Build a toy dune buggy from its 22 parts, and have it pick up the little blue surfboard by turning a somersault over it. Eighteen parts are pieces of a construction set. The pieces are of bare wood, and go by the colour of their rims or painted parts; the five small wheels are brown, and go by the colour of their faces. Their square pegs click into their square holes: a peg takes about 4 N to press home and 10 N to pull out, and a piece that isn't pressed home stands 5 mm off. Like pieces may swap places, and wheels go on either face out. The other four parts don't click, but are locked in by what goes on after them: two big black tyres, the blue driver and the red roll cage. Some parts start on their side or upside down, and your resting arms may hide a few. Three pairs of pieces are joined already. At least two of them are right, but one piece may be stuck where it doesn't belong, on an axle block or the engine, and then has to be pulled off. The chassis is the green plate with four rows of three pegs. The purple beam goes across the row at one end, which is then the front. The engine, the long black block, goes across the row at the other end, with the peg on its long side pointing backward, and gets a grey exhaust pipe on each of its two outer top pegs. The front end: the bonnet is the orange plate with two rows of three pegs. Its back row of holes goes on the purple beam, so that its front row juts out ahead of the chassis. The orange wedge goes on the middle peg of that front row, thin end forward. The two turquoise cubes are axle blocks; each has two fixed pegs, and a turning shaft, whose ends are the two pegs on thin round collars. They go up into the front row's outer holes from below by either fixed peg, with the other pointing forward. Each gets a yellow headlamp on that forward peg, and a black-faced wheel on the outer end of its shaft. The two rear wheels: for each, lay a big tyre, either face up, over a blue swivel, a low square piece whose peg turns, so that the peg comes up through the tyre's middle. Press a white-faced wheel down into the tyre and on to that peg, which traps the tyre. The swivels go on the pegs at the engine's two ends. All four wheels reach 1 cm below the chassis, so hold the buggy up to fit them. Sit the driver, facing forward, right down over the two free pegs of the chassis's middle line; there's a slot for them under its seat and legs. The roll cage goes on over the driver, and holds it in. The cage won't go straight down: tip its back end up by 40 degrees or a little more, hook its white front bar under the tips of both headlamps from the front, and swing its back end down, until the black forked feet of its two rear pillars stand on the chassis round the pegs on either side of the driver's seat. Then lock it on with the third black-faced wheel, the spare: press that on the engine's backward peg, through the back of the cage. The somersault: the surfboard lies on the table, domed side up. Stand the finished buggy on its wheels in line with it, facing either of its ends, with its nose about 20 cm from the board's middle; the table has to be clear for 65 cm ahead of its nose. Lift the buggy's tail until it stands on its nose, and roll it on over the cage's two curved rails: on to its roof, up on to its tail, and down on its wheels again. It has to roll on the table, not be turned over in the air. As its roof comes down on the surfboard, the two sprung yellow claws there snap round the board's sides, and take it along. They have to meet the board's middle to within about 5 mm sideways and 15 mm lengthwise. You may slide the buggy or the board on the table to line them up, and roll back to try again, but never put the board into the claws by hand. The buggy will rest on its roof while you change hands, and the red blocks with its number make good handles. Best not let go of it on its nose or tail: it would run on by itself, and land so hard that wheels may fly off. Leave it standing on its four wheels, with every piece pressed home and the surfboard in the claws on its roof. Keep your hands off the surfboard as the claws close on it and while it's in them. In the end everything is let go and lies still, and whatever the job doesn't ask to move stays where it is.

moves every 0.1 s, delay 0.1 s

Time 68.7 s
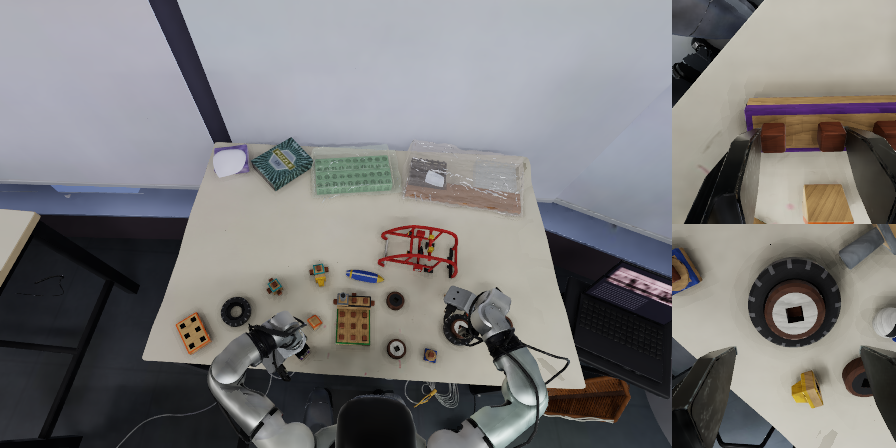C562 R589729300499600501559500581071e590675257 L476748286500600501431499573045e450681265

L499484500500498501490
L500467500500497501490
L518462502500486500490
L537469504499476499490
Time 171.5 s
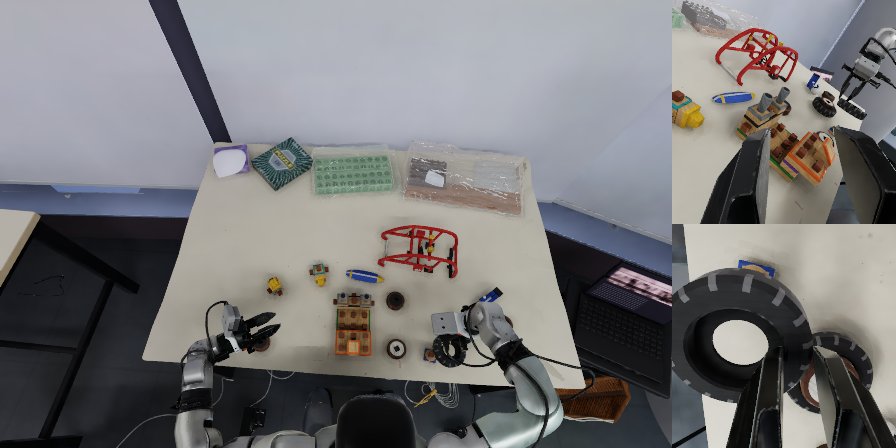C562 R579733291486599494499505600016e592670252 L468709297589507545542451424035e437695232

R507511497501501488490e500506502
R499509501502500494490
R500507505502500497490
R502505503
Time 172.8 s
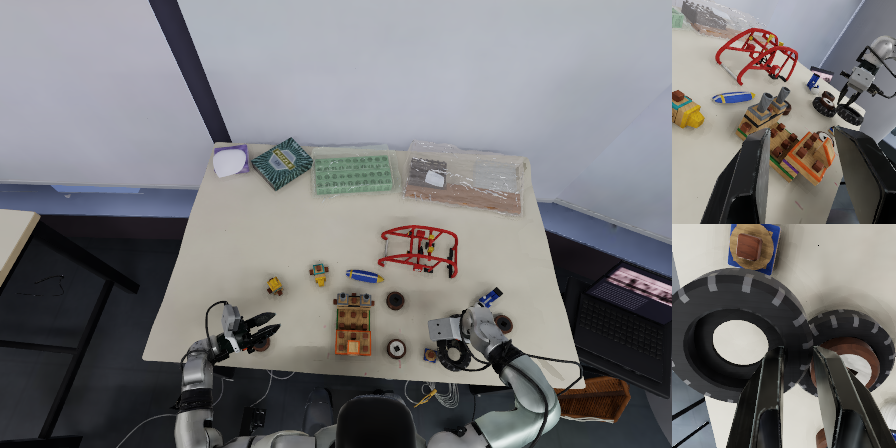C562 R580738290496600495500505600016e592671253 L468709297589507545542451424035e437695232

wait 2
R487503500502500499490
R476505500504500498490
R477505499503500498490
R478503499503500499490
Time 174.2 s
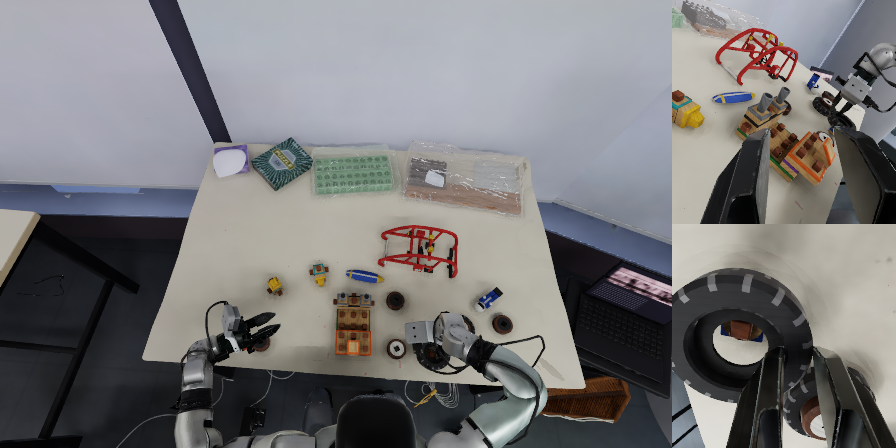C562 R568742291501600502499498600016e588673259 L468709297589507545542451424035e437695232

R499508499
R499505499
R499505499
R499506499
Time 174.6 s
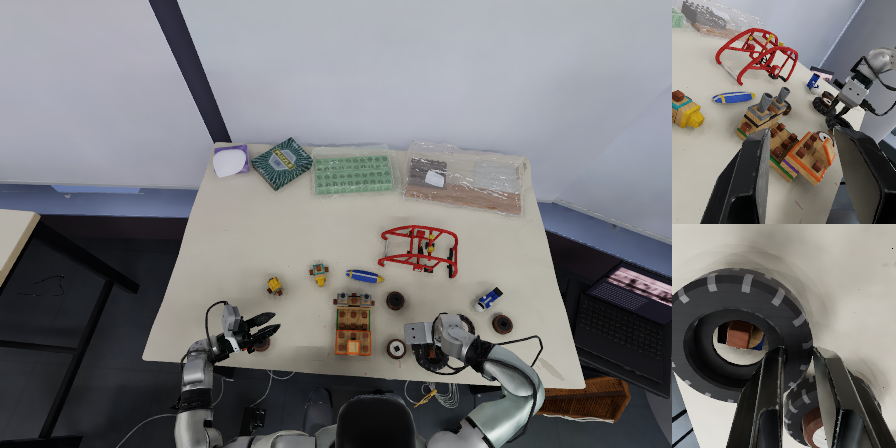C562 R568744291501600502499498600016e588674260 L468709297589507545542451424035e437695232

R499505499
R500502498
hold
R500501498
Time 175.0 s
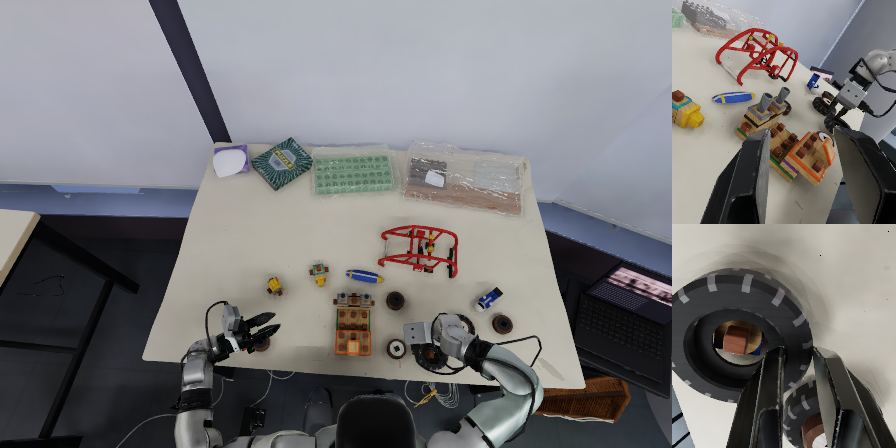C562 R568745291501600502499498600016e588675260 L468709297589507545542451424035e437695232

R500501498
R500500498
R500500498
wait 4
R499500500
R499501499
R499503499
R499504500
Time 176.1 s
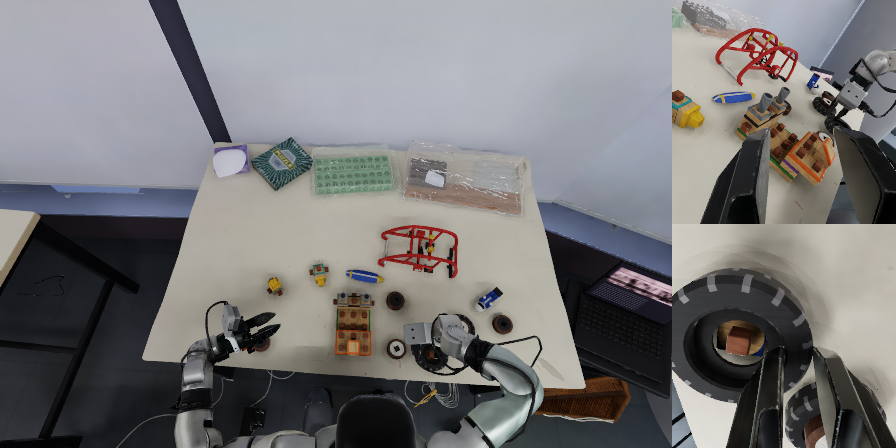C562 R568745291500600502500498600016e588675260 L468709297589507545542451424035e437695232

R500506500
R499507499
R500505500
R500503500
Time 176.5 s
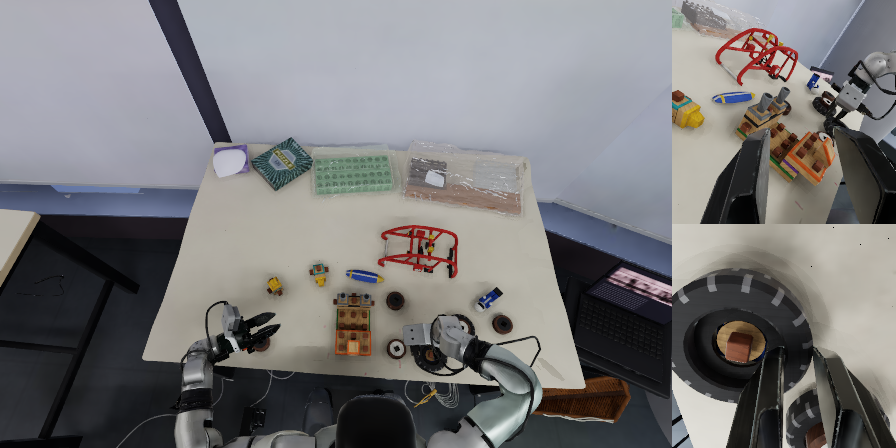C562 R567747291501600502500498600016e588676260 L468709297589507545542451424035e437695232

R500502500
R500502499
R500502499
hold
hold
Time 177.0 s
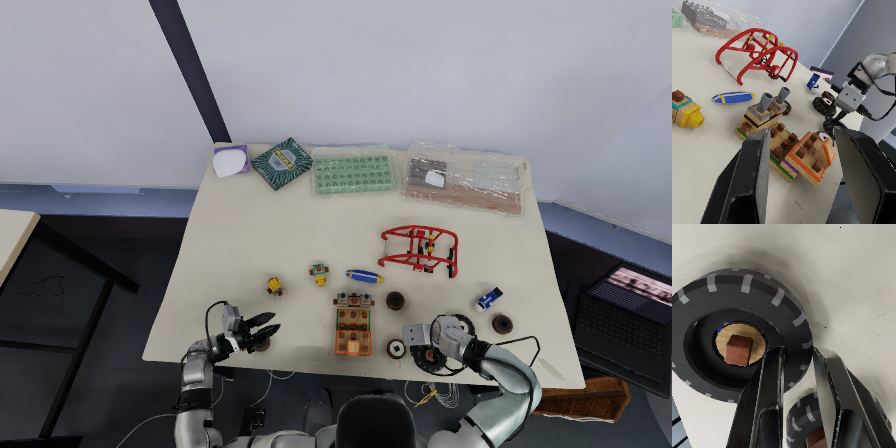C562 R567747291500600502500498600016e588676260 L468709297589507545542451424035e437695232

hold
hold
R500500500500500501516
R500500500500500501516
R500500500500500501512
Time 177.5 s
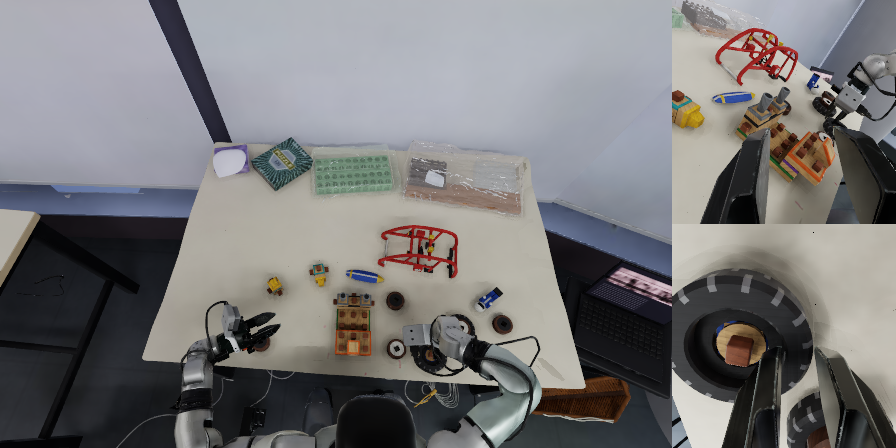C562 R567747290500600502499498600023e588676260 L468709297589507545542451424035e437695232

hold
hold
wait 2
R500486500
R499471500
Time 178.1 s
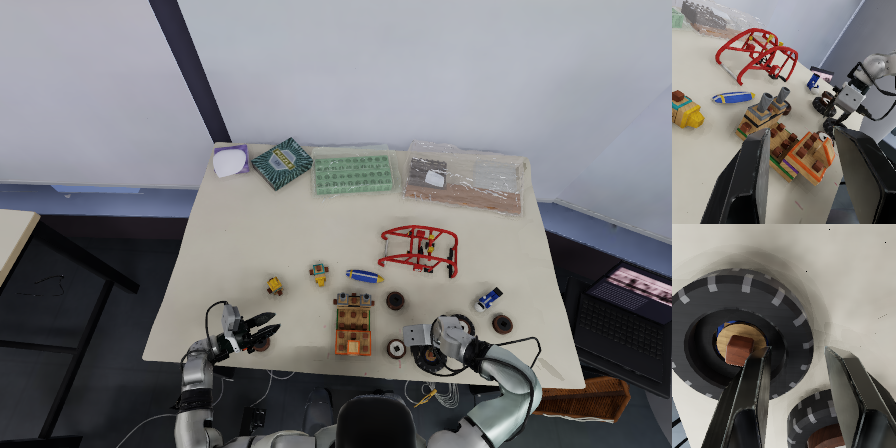C562 R568747291500600502500498600030e588675260 L468709297589507545542451424035e437695232

R484465497500490500500
R469469492499481500500
R455480488499476499500
R449487487500476499500
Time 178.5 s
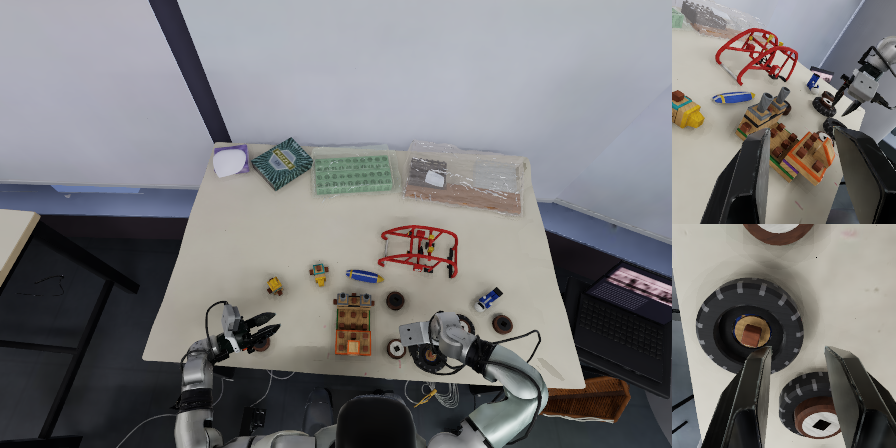C562 R560735290499600502484498599030e586670261 L468709297589507545542451424035e437695232

R454495488500480499500
R462498491500484500500
R477505495500489500500
R486509498500493501500
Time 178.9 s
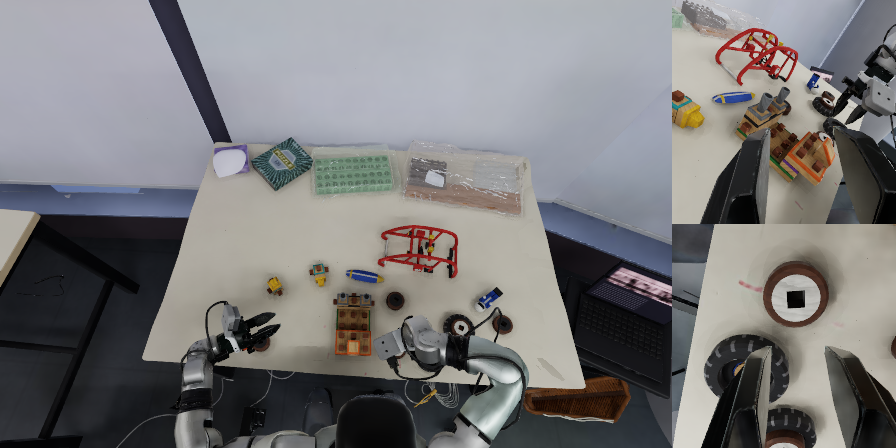C562 R546735287500600501464499593030e580670266 L468709297589507545542451424035e437695232

R495507500500497500500e498510503
R497504501e500507502
R498499503
R498498503
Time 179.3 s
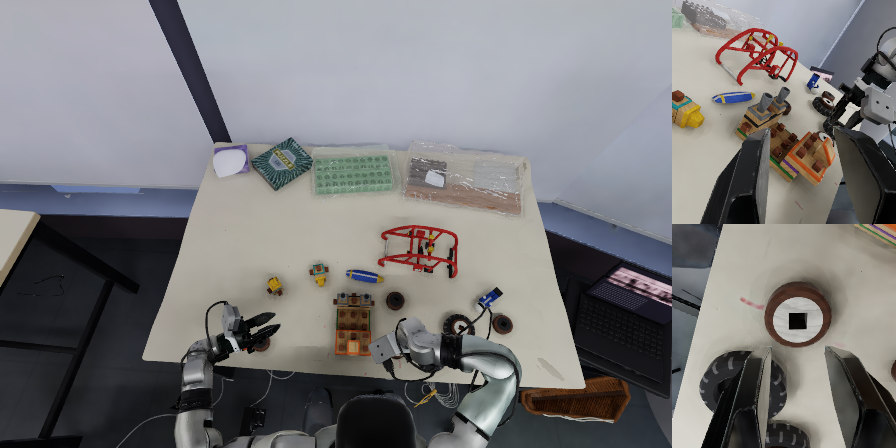C562 R544737286499600499461500592030e578672268 L468709297589507545542451424035e437695232

R499498502
R499498502
R499499501
hold
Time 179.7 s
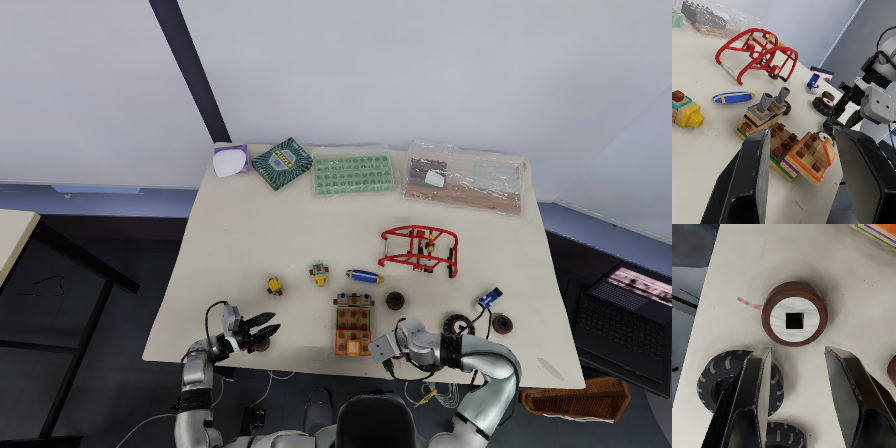C562 R544737286499600500461500592030e578672268 L468709297589507545542451424035e437695232

hold
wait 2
R499500500501500500540
R499500500500500500540
R500500500500500500534
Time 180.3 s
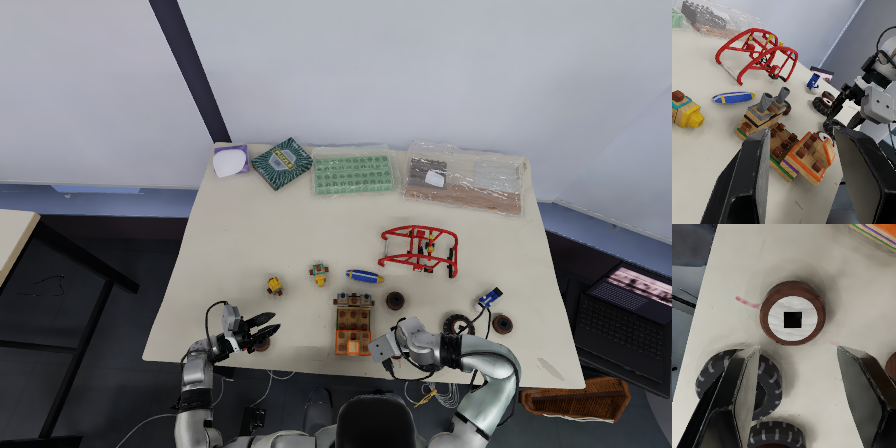C562 R544737286500600501461499592063e578672268 L468709297589507545542451424035e437695232

R500500500500500501514
R500500500500500501505
hold
hold
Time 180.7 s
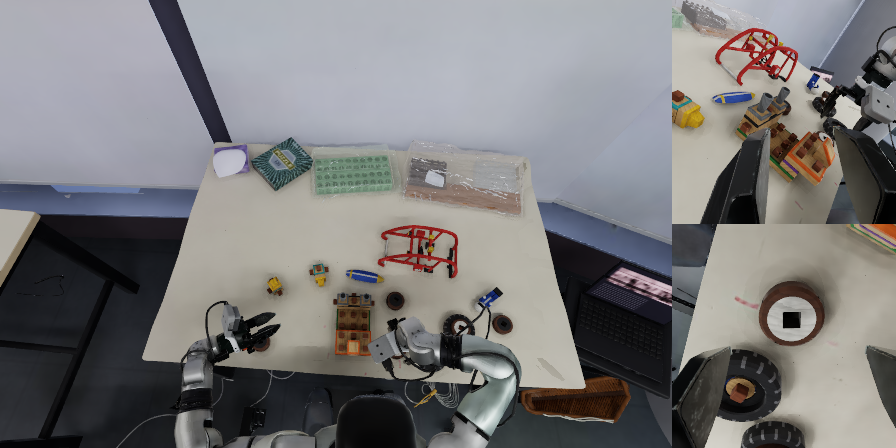C562 R544737287499600501460499592077e578672268 L468709297589507545542451424035e437695232

hold
R501509499
R501517499
R501514499
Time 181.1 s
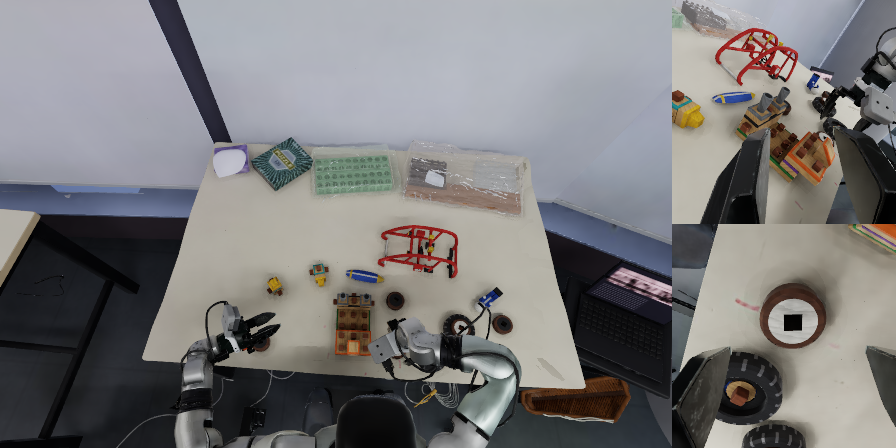C562 R544739286498600500461499592077e578673268 L468709297589507545542451424035e437695232

R501514500
R501514501
R501516500
R501510501
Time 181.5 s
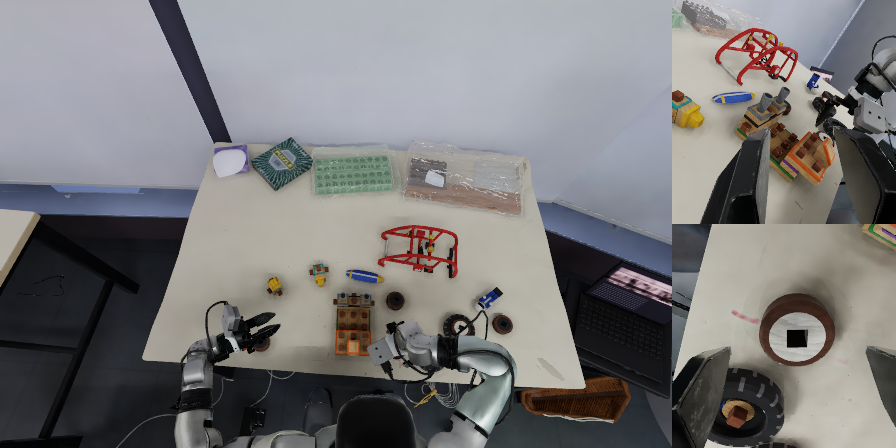C562 R544743286498600500461499592077e578676269 L468709297589507545542451424035e437695232

R501508500
R501508500
R501510500
R501510500
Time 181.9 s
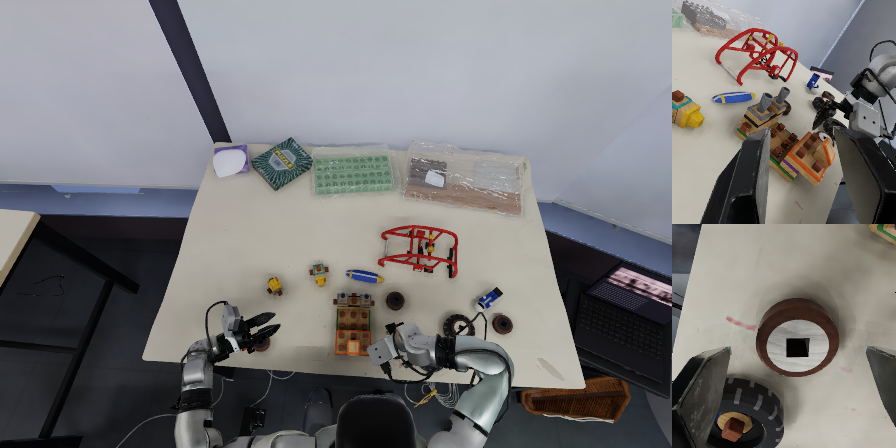C562 R544746286498600501461499592077e578678269 L468709297589507545542451424035e437695232

R501509500
R501508500
R501505500
R501503500
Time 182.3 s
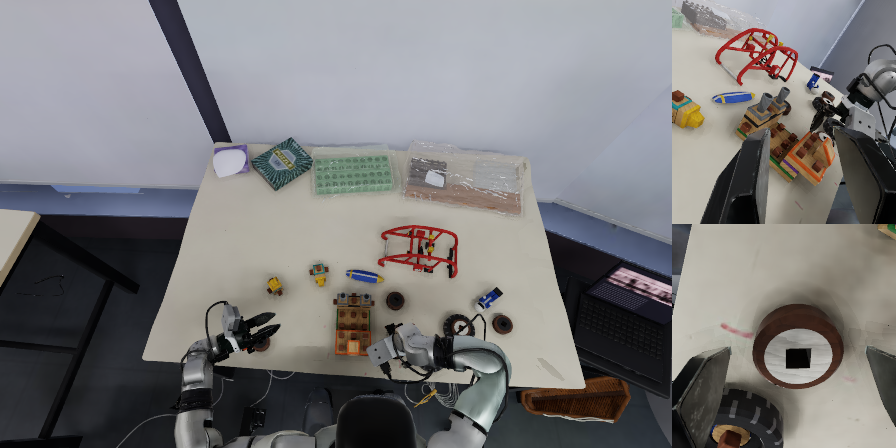C562 R544749286498600501461499592077e577680270 L468709297589507545542451424035e437695232

hold
R501501499
R501501499
R501501499
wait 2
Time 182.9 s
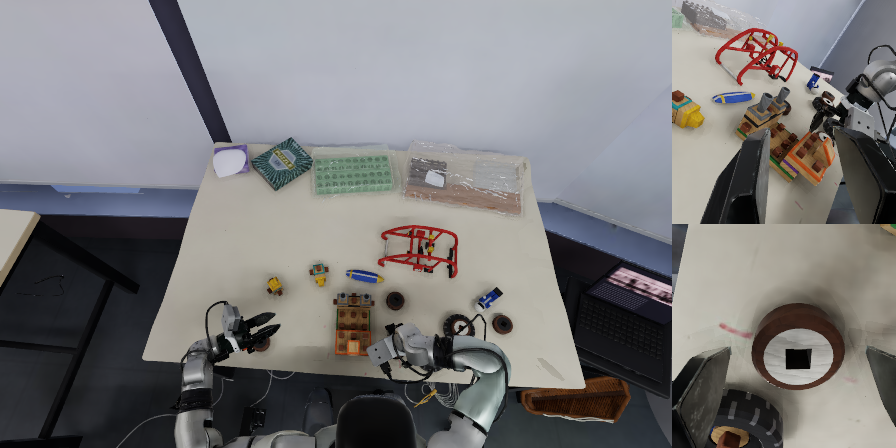C562 R544749286499600501461499592077e577680270 L468709297589507545542451424035e437695232

hold
R500500500500499500461
R500500500500499500461
R500500500500499500474
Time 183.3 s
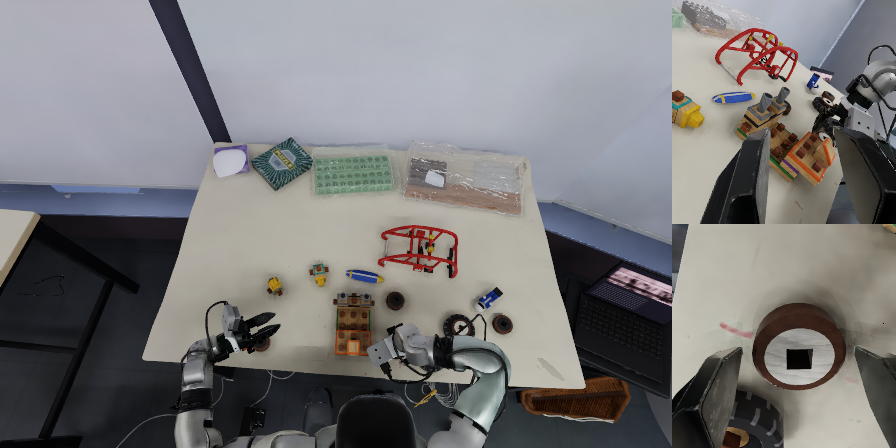C562 R544749286499600501460499592051e577680270 L468709297589507545542451424035e437695232

R500500500500500500488
R500500500500500500488
R500500500500500500488
R501481500500503500490
R501462500500505500490
R525462494499517501490
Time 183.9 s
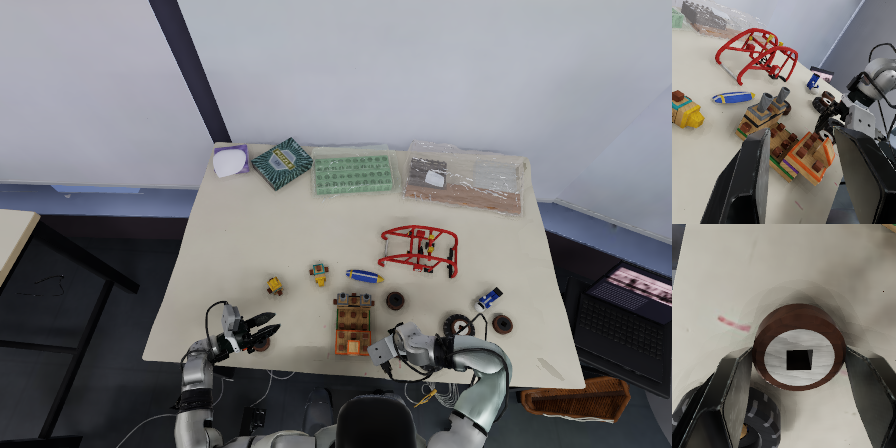C562 R545746287500600502461498592051e579678268 L468709297589507545542451424035e437695232

R547475488498527502490
R567487485497533501490
R567492484497531502490
R558496486498526502490
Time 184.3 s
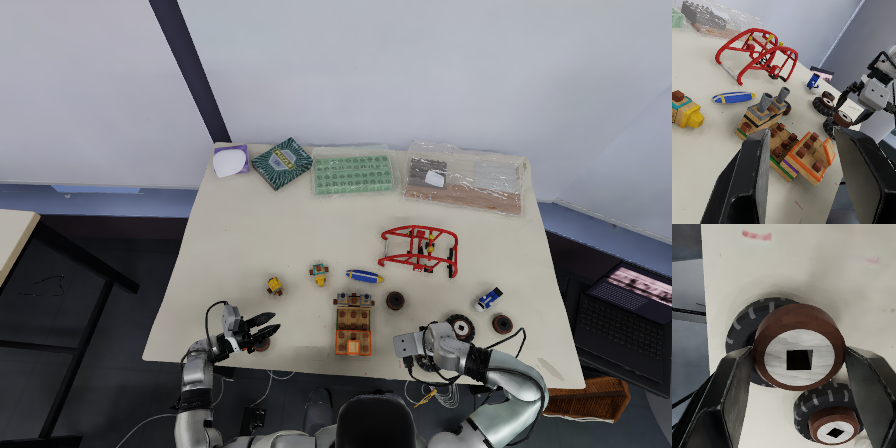C562 R563736284500600503493497600051e589671257 L468709297589507545542451424035e437695232

R548499487497522501490
R524504494498515501490
R508508498499511501490
R498511499499506501490
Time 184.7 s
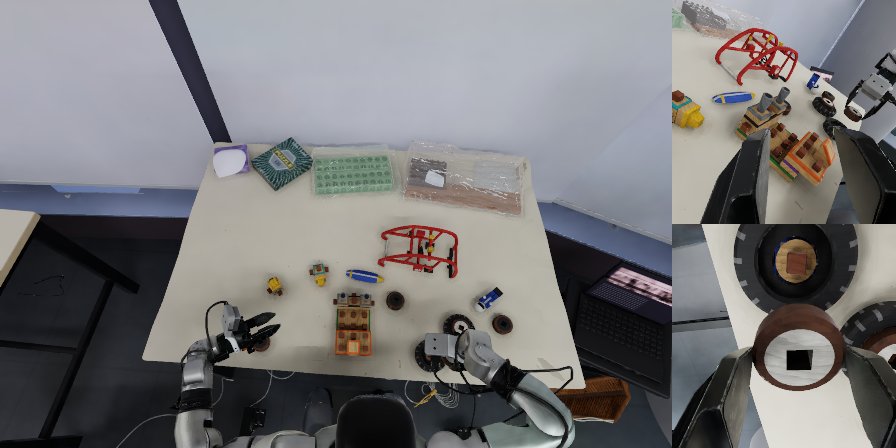C562 R577736280499600501517499599051e595669246 L468709297589507545542451424035e437695232

R499511499499504500490
R500507499
R501504499
R501501498
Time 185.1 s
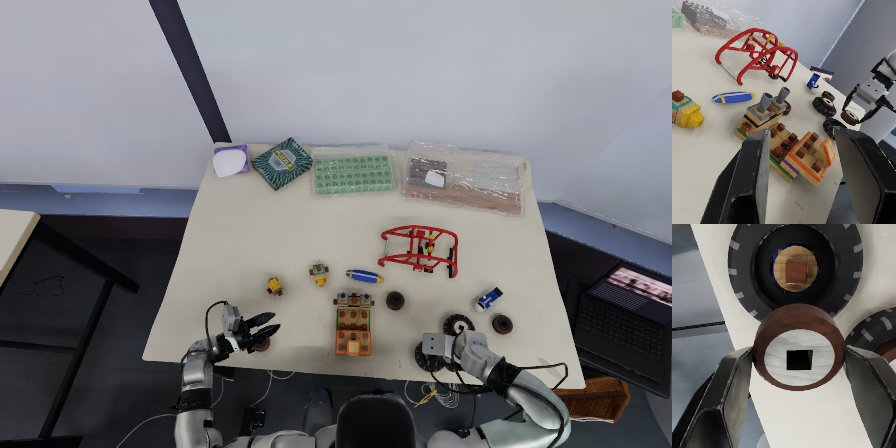C562 R576739280499600501520499598051e594671247 L468709297589507545542451424035e437695232

R501501498
R500501498
R500501498
R501501498
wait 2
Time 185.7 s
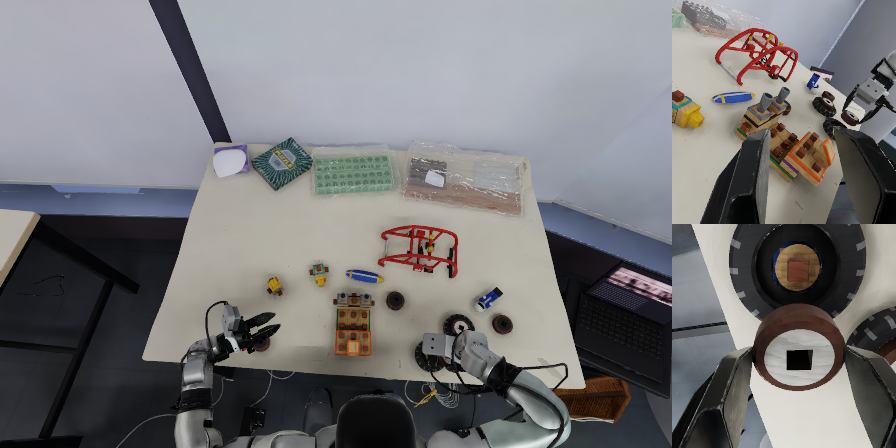C562 R577739280499600501521500598051e594671248 L468709297589507545542451424035e437695232

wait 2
R490501502
R483502503500501500490
R479501504
R483500504501502500490
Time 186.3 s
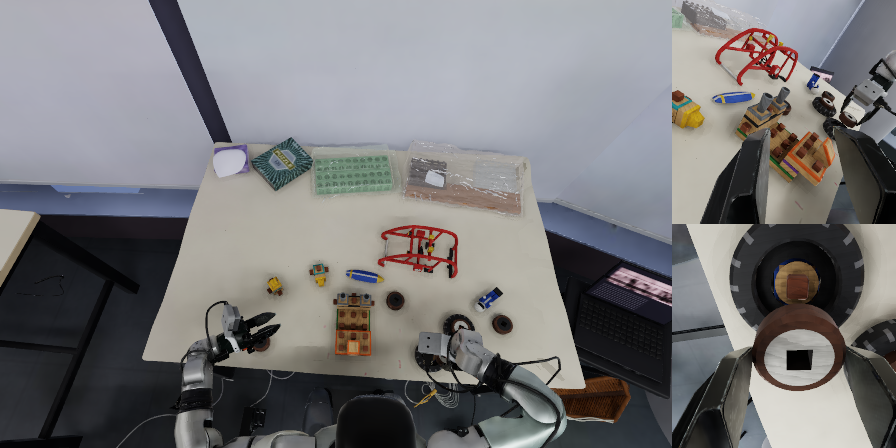C562 R573740281499600500522500597051e593672251 L468709297589507545542451424035e437695232

R486499504
R488499503
R489500502501500499490
R490499502
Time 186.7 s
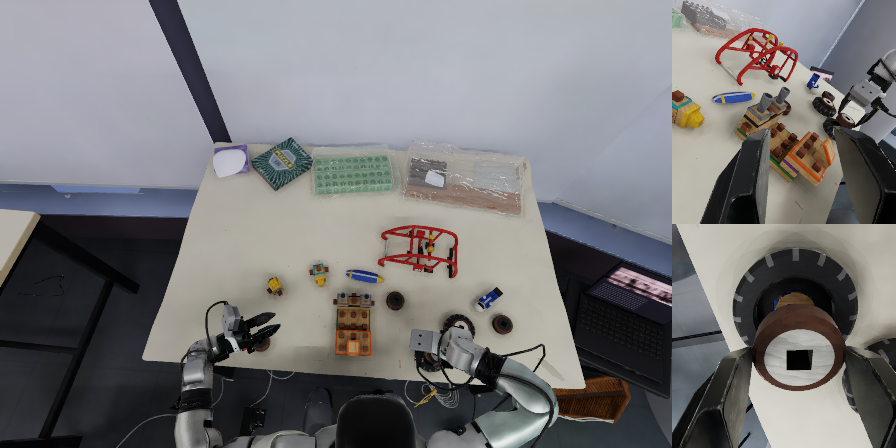C562 R569740282499600501524499597051e592673254 L468709297589507545542451424035e437695232

R493502502
R497505501
R498505501
R499502501
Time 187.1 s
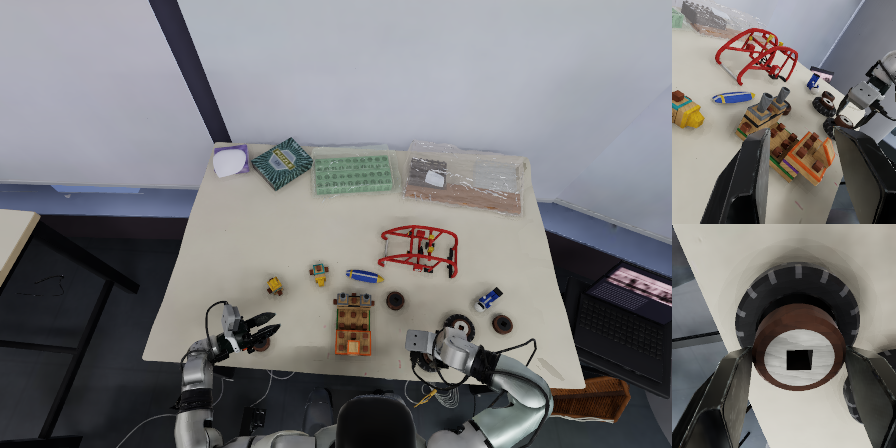C562 R567741282500600501524499597051e591674256 L468709297589507545542451424035e437695232

R498500502
R498500501
hold
hold
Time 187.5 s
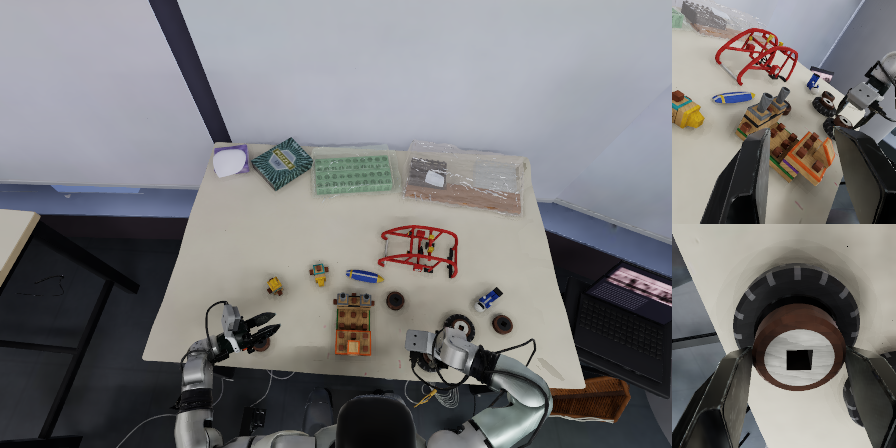C562 R567742282500600501524499597051e591674256 L468709297589507545542451424035e437695232

hold
R499501500
R499502499
R499502499
R500502499
R500502500
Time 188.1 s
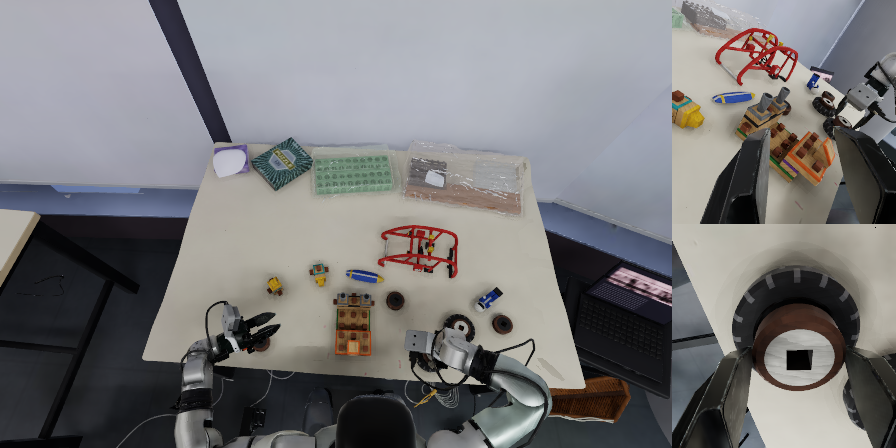C562 R567742282500600502524498597051e591674256 L468709297589507545542451424035e437695232

R500502500
R500502500500504501490
R500503500500508501490
R500502499500500500490
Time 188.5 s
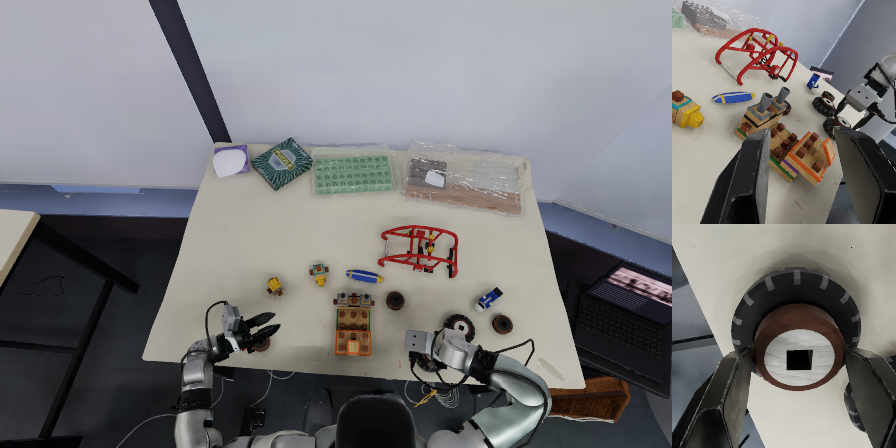C562 R567743282499600502527499596051e591675256 L468709297589507545542451424035e437695232

R500502500500488499490
R500502500500494500490
R502502501501505500490
R502502500500507500490
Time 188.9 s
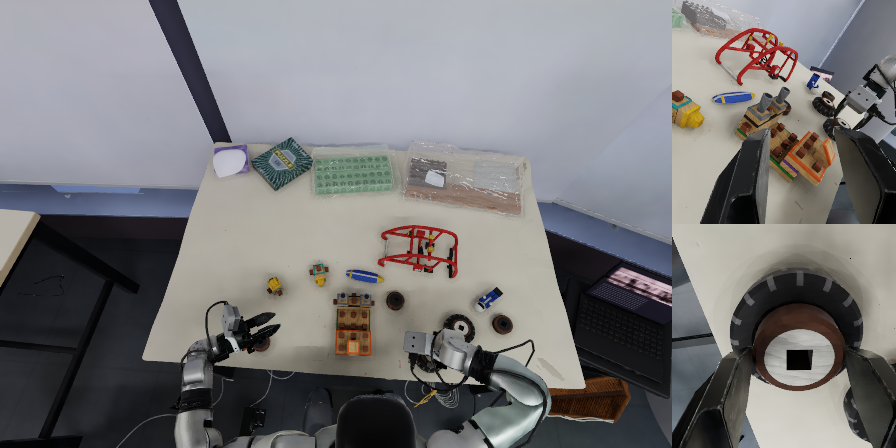C562 R566744282499600502522499598051e591675256 L468709297589507545542451424035e437695232

R501501500500501499490
hold
hold
hold
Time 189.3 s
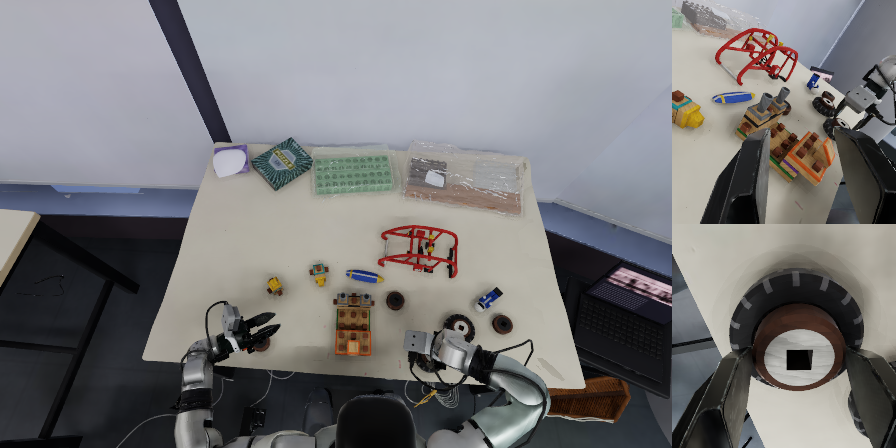C562 R566744282499600502525499597051e591676256 L468709297589507545542451424035e437695232

hold
hold
R500503501
R499505502
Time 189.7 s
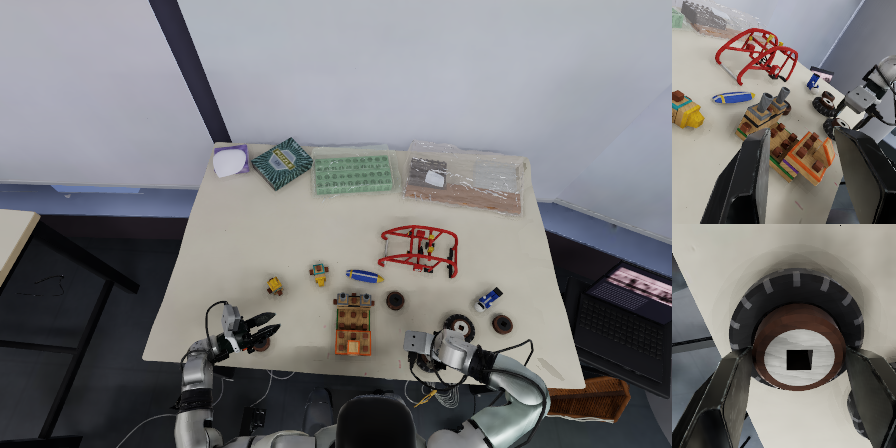C562 R566744282500600502524499597051e590676257 L468709297589507545542451424035e437695232

R500505501500508500490
R500504500499515501490
R499502499499517501490
R500502498498514501490
